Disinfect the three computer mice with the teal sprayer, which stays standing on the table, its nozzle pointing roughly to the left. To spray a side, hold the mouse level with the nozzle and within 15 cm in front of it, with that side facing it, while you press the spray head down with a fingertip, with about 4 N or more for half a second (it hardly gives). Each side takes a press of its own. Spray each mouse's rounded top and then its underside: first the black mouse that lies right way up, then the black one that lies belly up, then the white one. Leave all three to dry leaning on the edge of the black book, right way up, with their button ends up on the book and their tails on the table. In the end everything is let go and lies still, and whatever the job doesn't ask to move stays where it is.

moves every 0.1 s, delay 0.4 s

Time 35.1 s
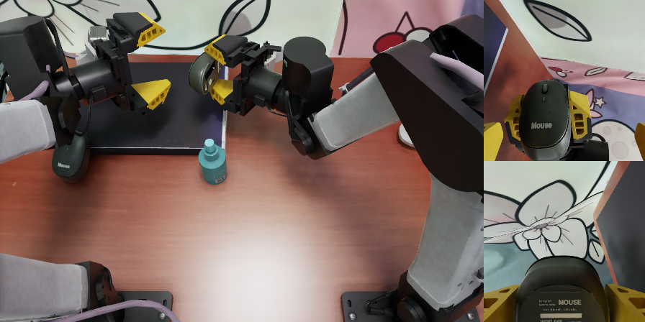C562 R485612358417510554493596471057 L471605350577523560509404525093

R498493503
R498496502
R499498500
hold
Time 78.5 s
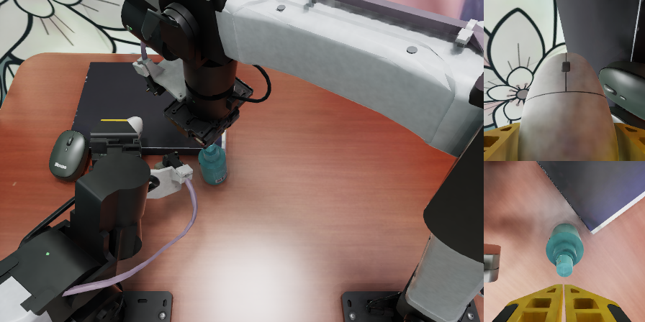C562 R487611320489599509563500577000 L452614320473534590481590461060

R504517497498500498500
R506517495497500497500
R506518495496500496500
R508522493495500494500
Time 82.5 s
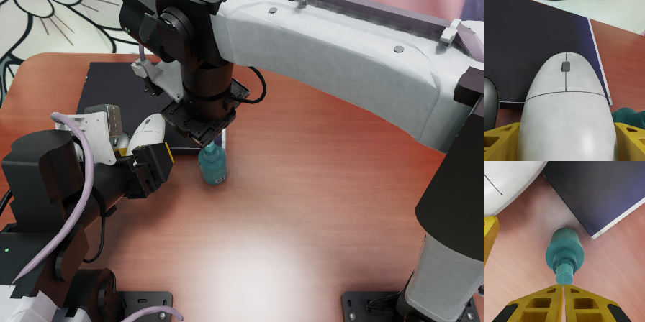C562 R487611320488599510563500577000 L462619318532552579579439508060

R506523495497500496500 L502483503486476457500
R509524493495500494500 L502483503493486474500
R509524493495500494500 L501483503499494487500
R510527492494500493500 L501483503501498493500
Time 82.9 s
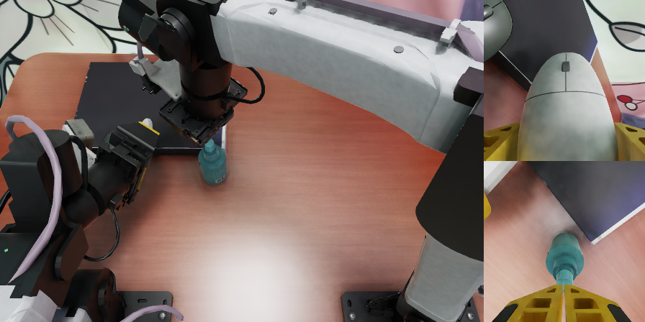C562 R485612321486598511563500577000 L463619318533551579527414544060

R510527492494500493500 L501483503503500496500
R509527493494500493500 L502483503503501498500
R508525493495500493500 L502486502503501499500
R507524494495500494500 L501492501
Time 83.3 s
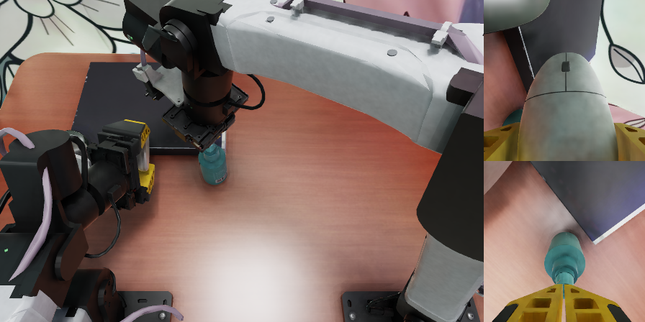C562 R487615320488599510563500577000 L463619318533551580502415553060

R507523494495500494500 L501498500
R507523494495500494500
R507523494495500494500
R507523495495500494500
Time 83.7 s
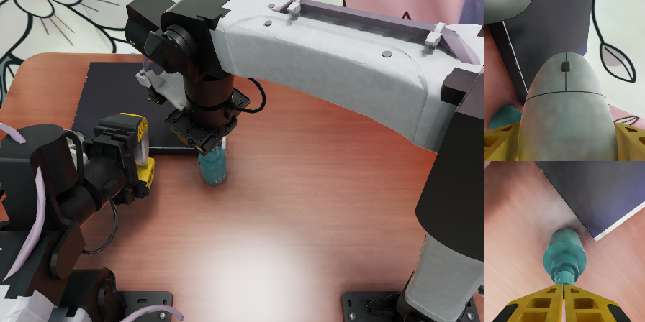C562 R487615320489599509563500577000 L463615319534548581501414551060

R507522495495500494500
R507522494496500494500
R506519495496500495500
R505516496497500496500
R504514497497500497500
R504513497497500497500
R504513497497500497500
R504513497497500497500
R503513497498500497500
R503513496498500497500
R504513497497500497500
R504513497497500497500
R504513497497500497500
R504513497498500497500
R504513497498500497500
R504513497497500497500
R504513497497500497500
R503513496497500497500
R503513496498500497500
R501505499499500499500 L500500501500502503500
R499497501501500501500 L500500502500503506500
R499488501 L501502503501507512500
R499480501 L502506504501509517500
R498474502 L502508501502511521500
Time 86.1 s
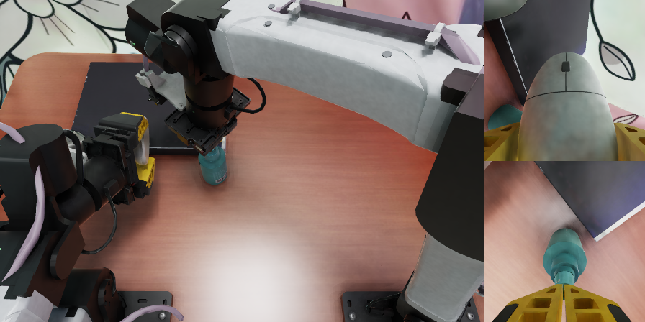C562 R487616320489599509563500577000 L464614319534548581502414550060

R494471506503500503500 L502508499504513524500
R494477506503500503500 L500507498505513525500
R494483505502500503500 L500507498505514526500
R496486504502500502500 L499508499504514526500
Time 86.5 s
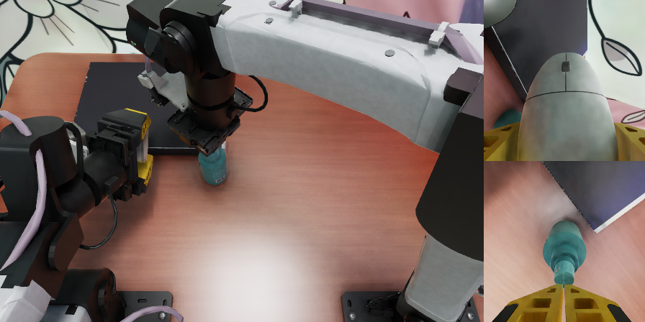C562 R488613319491599507563500577000 L464615320534552579517414549060

R498484504502500502500 L499508500504514526500
R503484508502502503500 L499509501504514527500
R509485512503504504500 L499509502504514527500
R516485516503506504500 L498509502504514527500
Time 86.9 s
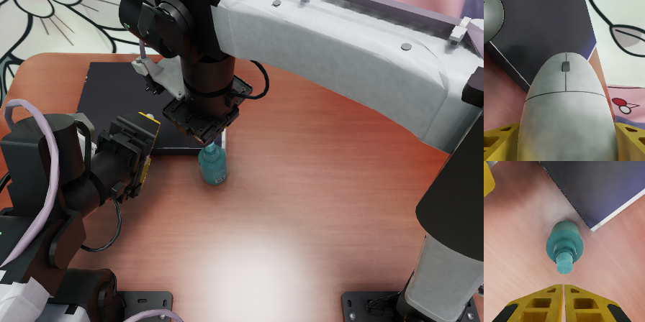C562 R488608319490599508563500577000 L464617319532556576546421539060

R522484518503507504500 L497509502504513527500
R525483516504507505500 L497508501504513526500
R526483514504507505500 L497509501504513526500
R526483514504506505500 L497510502504514526500
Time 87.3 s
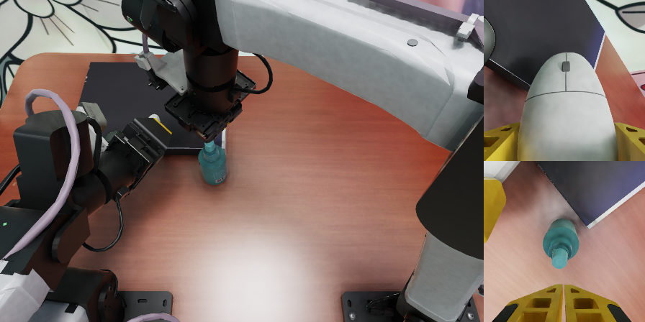C562 R491607321491599508566500575000 L464619320528561574567432529060

R526484514504506505500 L497512502503514527500
R525486514504505505500 L498511502504514527500
R525486513504505505500 L498509502504514526500
R516487508503503504500 L497507502503509519500
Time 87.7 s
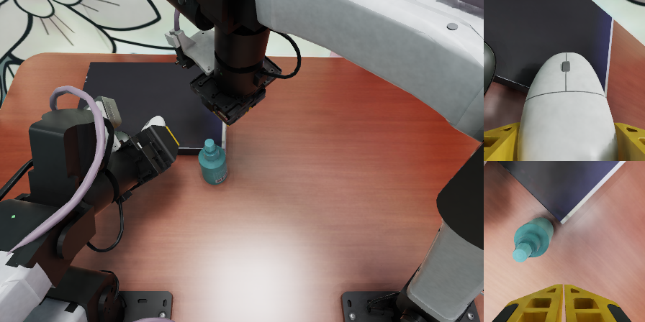C562 R499605327490599511573500568000 L464621320524565573585451516060

R514488506503502504500 L497507502503509519500
R513488506503502504500 L497506502503510519500
R511488505503502504500 L498505501502508516500
R510488505503502504500 L498507501503509518500
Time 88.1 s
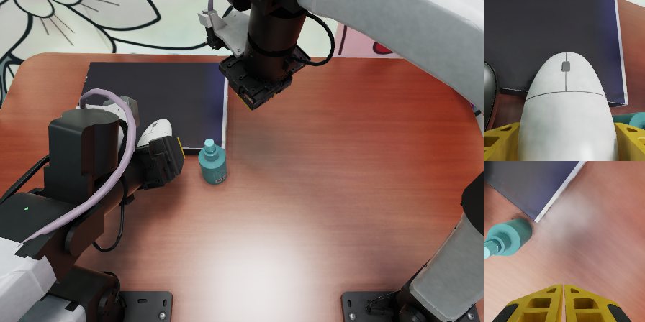C562 R508604332489598513579501562000 L464623320518568572597474501060

R509488504503501504500 L498509501503509519500
R507489503503500503500 L497509501502507516500
R505489502503500503500 L496513499500504512500
R502490500503499503500 L496515498500503508500
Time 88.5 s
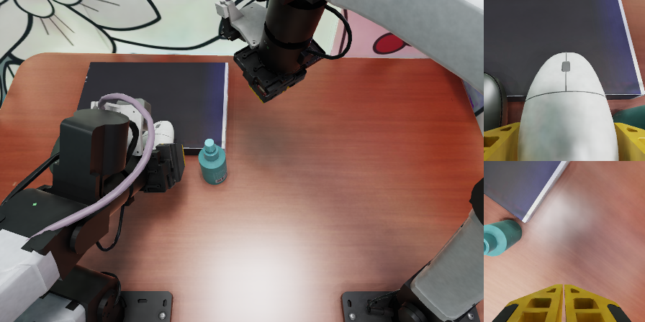C562 R511603334488598514581501559000 L464624321514569571599490490060

R503490501503499503500 L497518497499502506500
R503489501503499503500 L497523494498501506500
R503489501504500503500 L496526492496501506500
R502489500504500503500 L496523492496500504500
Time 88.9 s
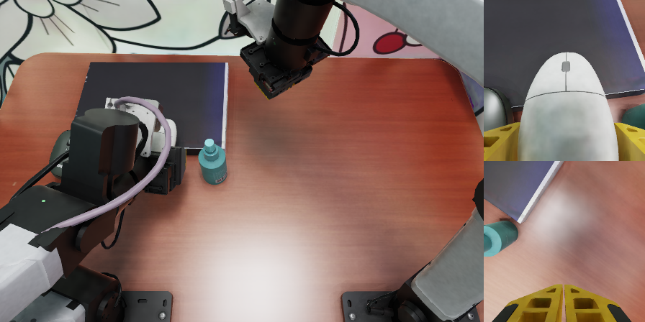C562 R512603335488598514581502558000 L465624322511567574599501484060

R501489500503499503500 L496519493497500503500
R501490500503499503500 L496517493497500503500
R501490500503499503500 L496517492496499503500
R501491500503500502500 L496517492496499502500
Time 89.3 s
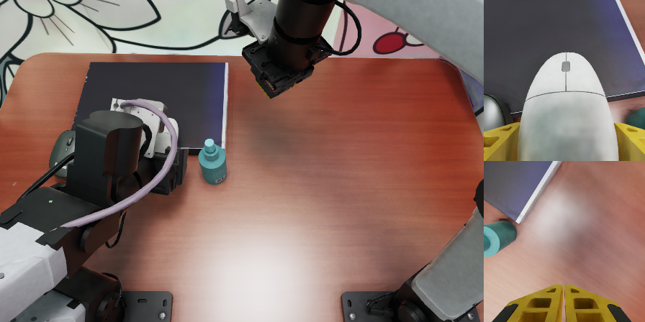C562 R513603335488598515581502558000 L465626322511567573598504483060

R501495500 L496517492496499502500
L497514494497499501500
L498508497
L500503499
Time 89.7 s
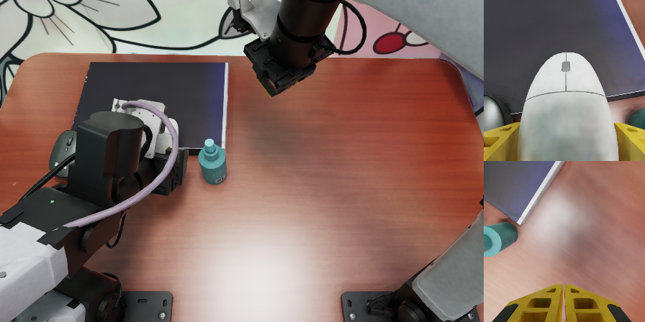C562 R513600335486598517581502558000 L464627322510567573598505482060

hold
hold
hold
hold
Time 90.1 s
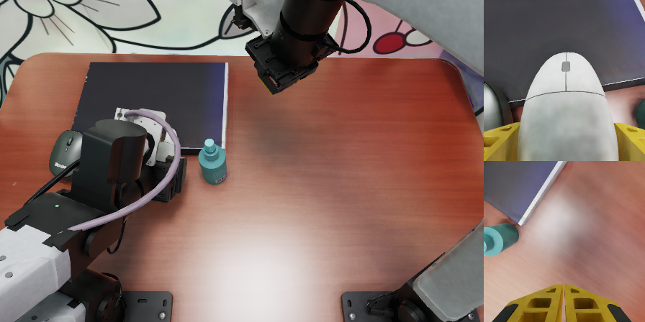C562 R513600335485597517581502558000 L464630321509569572598506482060

L501503500
L502506500
L503513500500500500508
L504518500
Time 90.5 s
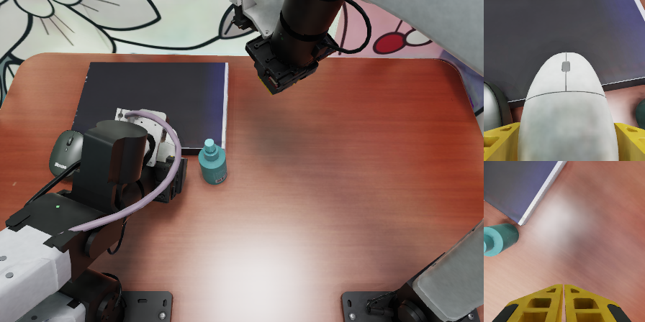C562 R513600335485597517581502558000 L464630321509569572598506483060

L502515498
L500514497
L500513499
L500515498
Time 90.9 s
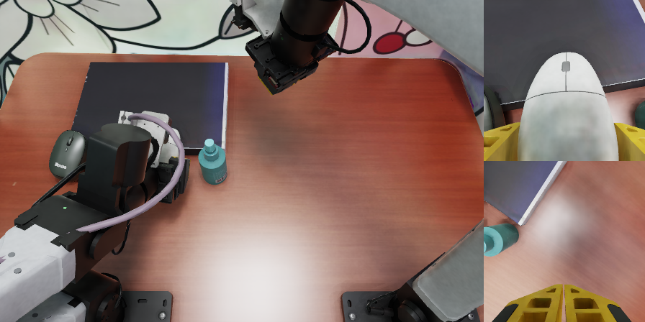C562 R513600335485597517581502558000 L465633321510568573598505482060

L499515496497500501500
L499515495496500501500
L499515495497501501500
L498516495497501501500
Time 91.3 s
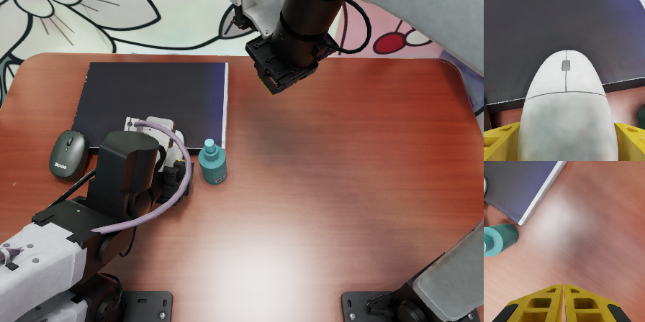C562 R513600335485597517581502558000 L466637322509567574598505483060

L498514494496501502500
L498513494496501502500
L498513494496501502500
L498512493496501502500
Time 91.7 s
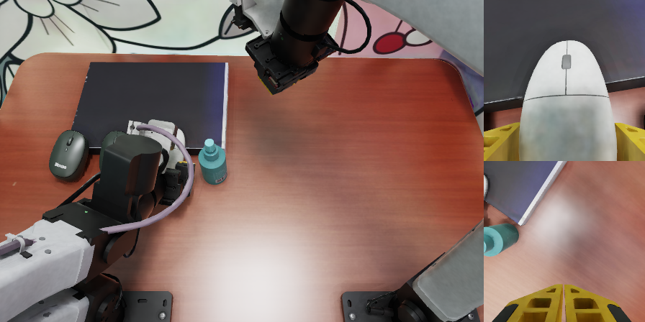C562 R513600335485597517581502558000 L466639322509566574599505484060

L498511493496501502500
L498510493496501501514
L498510493496501501508
L499507494497501501500
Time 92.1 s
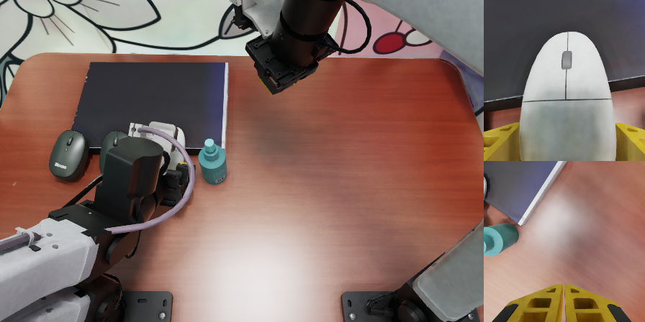C562 R513600335485597517581502558000 L466640323509566574599505484060

L500505496497501501500
L500504497
L500503498
hold
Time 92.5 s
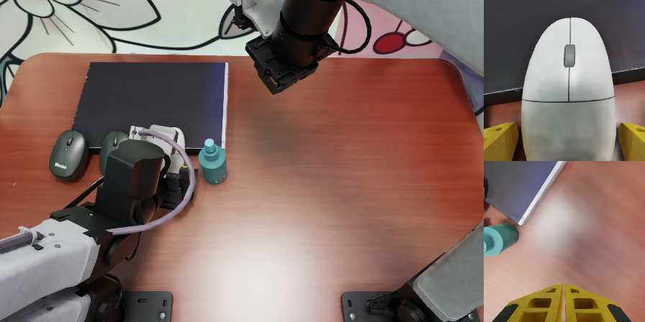C562 R513600335485597517581502558000 L465641322508568573599506484068

hold
hold
hold
hold
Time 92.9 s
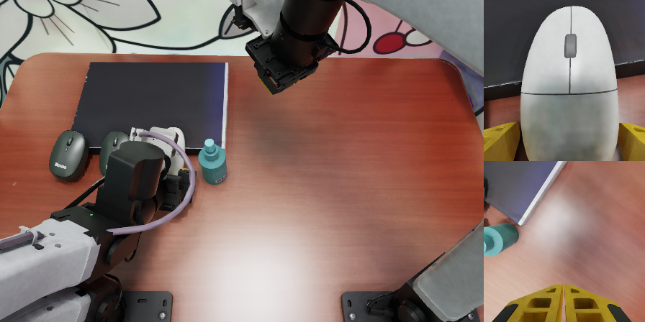C562 R513600335485597517581502558000 L465642321508569572598506484068

hold
L500495501
L501491500
L502474501
L502459503503500499500
L502437507506500497500
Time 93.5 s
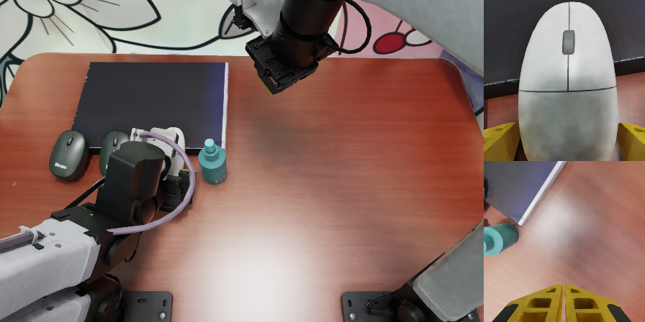C562 R513600335485597517581502558000 L465643320508571570598506483068

L501422511506500496500
L486422513501498496520
L472427515494497496520
L468436513491498496510
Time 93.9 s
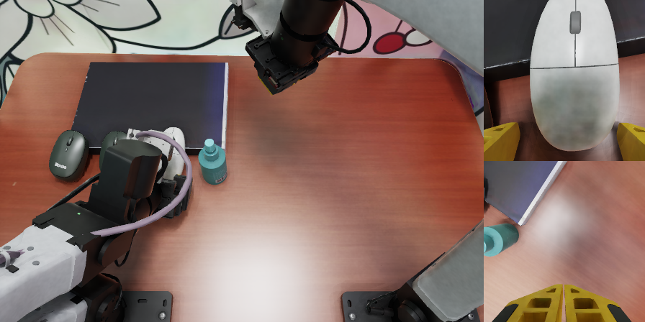C562 R513600335485597517581502558000 L463637316506575566598508483068

L474441513492502496500
L484456510495505496500
L491466509499506497500
L498478506502506498500
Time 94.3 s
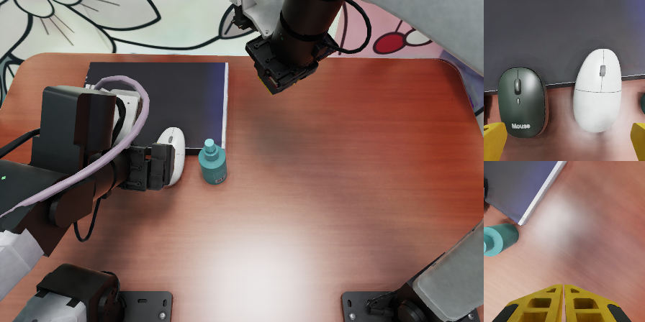C562 R513600335485597517581502558000 L452613318502582557600503493088

L501485506503505499500
L502489505503503499500
L501490504503502500500
L500490504503501500500
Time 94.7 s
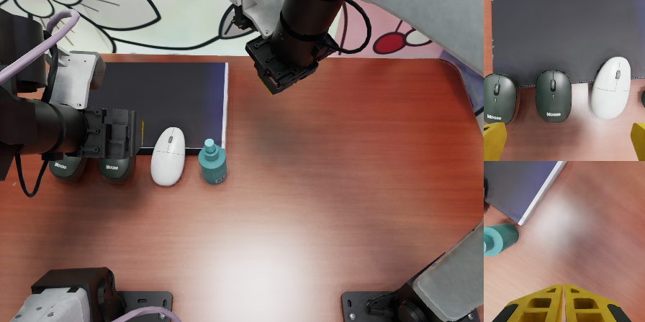C562 R513600335485597517581502558000 L448605320505586551600499490088

L500490504503501500500
L499491504
L500495502
L500498501
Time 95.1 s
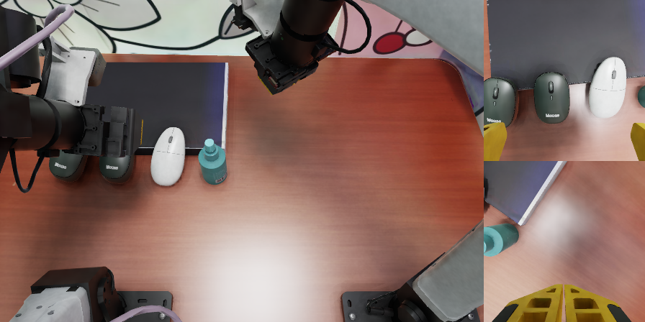C562 R513600335485597517581502558000 L448605320507586551599499488088

hold
hold
hold
hold
